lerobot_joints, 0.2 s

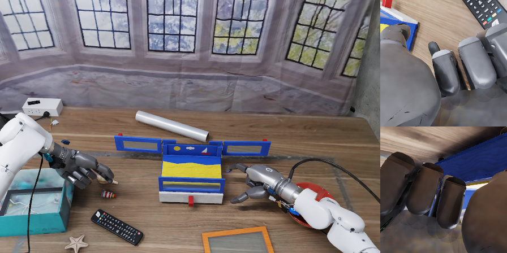R joints -41 -41 -28 -72 -29 33 6, 582 -138 56, 12 59 -80, -97 -8 -21, 91, tips -63 -109 235, -61 -221 235, -17 -140 136, 2 -141 135, 18 -144 125. L joints 14 49 35 -78 -6 55 -66, 545 246 139, -41 -82 -40, 29 30 -91, 32, tips -60 144 228, -60 186 228, -28 144 137, -6 148 132, 11 151 128. Camera -40 31 918, 72 -2 -69, 0 -100 3
{"right_j1.pos": -40.7, "right_j2.pos": -41.2, "right_j3.pos": -28.0, "right_j4.pos": -71.6, "right_j5.pos": -29.1, "right_j6.pos": 33.1, "right_j7.pos": 5.7, "right_grip.pos": 97, "right_thumb_x.pos": -63.5, "right_thumb_y.pos": -108.9, "right_thumb_z.pos": 234.7, "right_index_x.pos": -61.0, "right_index_y.pos": -220.9, "right_index_z.pos": 234.6, "right_middle_x.pos": -16.7, "right_middle_y.pos": -140.1, "right_middle_z.pos": 135.6, "right_ring_x.pos": 2.2, "right_ring_y.pos": -140.6, "right_ring_z.pos": 134.7, "right_little_x.pos": 18.1, "right_little_y.pos": -144.3, "right_little_z.pos": 124.7, "left_j1.pos": 14.1, "left_j2.pos": 49.0, "left_j3.pos": 34.7, "left_j4.pos": -78.1, "left_j5.pos": -6.4, "left_j6.pos": 54.7, "left_j7.pos": -66.4, "left_grip.pos": 33, "left_thumb_x.pos": -60.3, "left_thumb_y.pos": 144.0, "left_thumb_z.pos": 227.6, "left_index_x.pos": -59.8, "left_index_y.pos": 186.3, "left_index_z.pos": 227.7, "left_middle_x.pos": -27.6, "left_middle_y.pos": 143.8, "left_middle_z.pos": 136.6, "left_ring_x.pos": -6.2, "left_ring_y.pos": 147.7, "left_ring_z.pos": 132.5, "left_little_x.pos": 11.4, "left_little_y.pos": 151.5, "left_little_z.pos": 127.8}

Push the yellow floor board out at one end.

{"right_j1.pos": -40.7, "right_j2.pos": -41.2, "right_j3.pos": -28.0, "right_j4.pos": -71.6, "right_j5.pos": -29.1, "right_j6.pos": 33.1, "right_j7.pos": 5.7, "right_grip.pos": 100, "right_thumb_x.pos": -63.2, "right_thumb_y.pos": -109.5, "right_thumb_z.pos": 234.9, "right_index_x.pos": -60.6, "right_index_y.pos": -220.0, "right_index_z.pos": 234.8, "right_middle_x.pos": -16.7, "right_middle_y.pos": -140.1, "right_middle_z.pos": 135.6, "right_ring_x.pos": 2.2, "right_ring_y.pos": -140.6, "right_ring_z.pos": 134.7, "right_little_x.pos": 18.1, "right_little_y.pos": -144.3, "right_little_z.pos": 124.7, "left_j1.pos": 14.3, "left_j2.pos": 42.9, "left_j3.pos": 31.0, "left_j4.pos": -71.9, "left_j5.pos": -9.6, "left_j6.pos": 58.6, "left_j7.pos": -62.0, "left_grip.pos": 30, "left_thumb_x.pos": -60.3, "left_thumb_y.pos": 144.0, "left_thumb_z.pos": 227.6, "left_index_x.pos": -59.8, "left_index_y.pos": 186.3, "left_index_z.pos": 227.7, "left_middle_x.pos": -27.6, "left_middle_y.pos": 143.8, "left_middle_z.pos": 136.7, "left_ring_x.pos": -6.2, "left_ring_y.pos": 147.7, "left_ring_z.pos": 132.5, "left_little_x.pos": 11.3, "left_little_y.pos": 151.6, "left_little_z.pos": 127.7}
